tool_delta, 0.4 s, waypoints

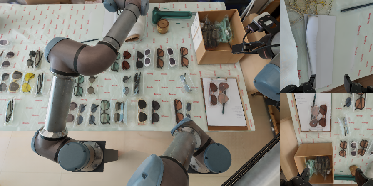R 384 520 359, 2 87 49, -100 1 3, 88. L -204 807 910, -36 87 35, -92 -39 0, 57. Camera 958, -2 94 35, 100 2 0

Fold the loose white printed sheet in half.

L508525454518500493531
